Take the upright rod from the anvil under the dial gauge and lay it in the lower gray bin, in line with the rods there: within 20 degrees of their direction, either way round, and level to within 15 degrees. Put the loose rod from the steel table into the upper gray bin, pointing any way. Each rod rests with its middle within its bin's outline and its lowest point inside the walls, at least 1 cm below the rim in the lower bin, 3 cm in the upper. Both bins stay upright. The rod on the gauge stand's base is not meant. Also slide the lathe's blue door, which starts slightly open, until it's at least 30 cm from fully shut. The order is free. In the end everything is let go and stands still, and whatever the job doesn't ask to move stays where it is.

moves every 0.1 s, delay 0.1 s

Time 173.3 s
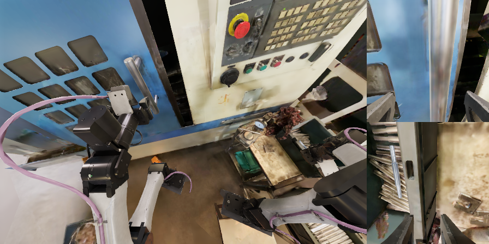C563 R629683274525597507408526472025 L447584316504528596600499496065

R502498500 L501498501
R500502498
R499502498
R500501499
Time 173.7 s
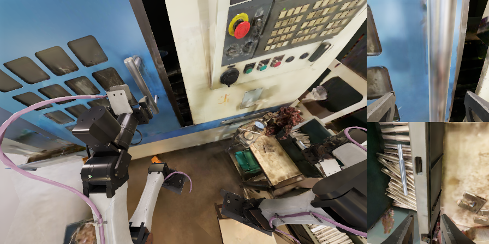C563 R630681274528596508408529472025 L447583316504526596600499496065

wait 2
L500502501
L502503503500498500500
L505507508500495501500
L507509513500491501500
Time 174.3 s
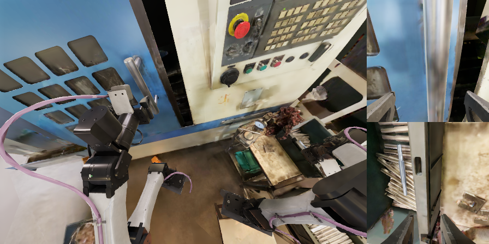C563 R630681274527596508408529472025 L449584317506526596600500494065

L502510522500489501490
L494510530500487501490
L487508531501487500490
L489504527502492500495
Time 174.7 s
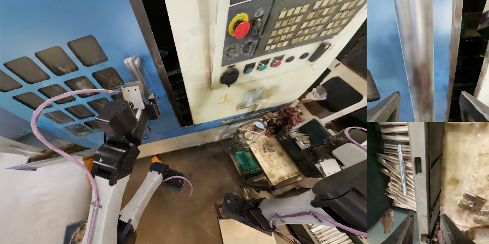C563 R630681274527596508408529472025 L453588323501529596600502498054

L491499519503495499500
L493496513504497499500
L498496508503499499500
L499498505
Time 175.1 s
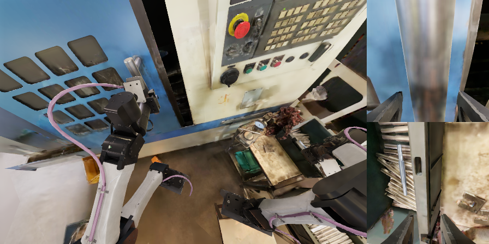C563 R630681274527596508408529472025 L451589329495527596600502504051

L499499503
L499500502
hold
L499501501
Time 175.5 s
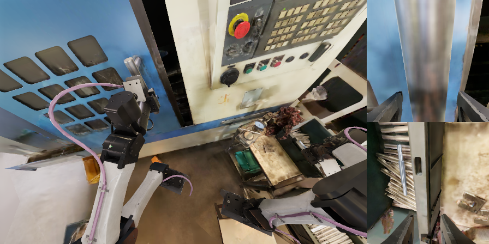C563 R630681274527596508408529472025 L451589330495526596600502504051

hold
hold
L500501501499501500472
L501500501500501500472
